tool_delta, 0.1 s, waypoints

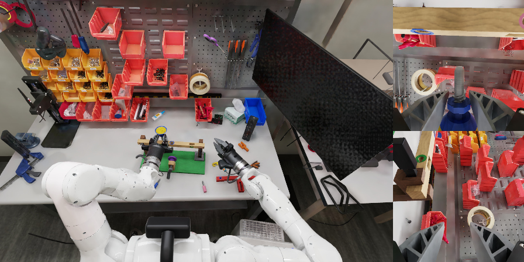R 129 825 591, -62 0 79, 3 -100 2, 31. L -146 799 610, 12 11 99, -99 4 12, 24. Camera 1046, 3 78 62, 100 -3 0

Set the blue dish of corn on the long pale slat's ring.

R500500500500500500499 L505471511504494502476
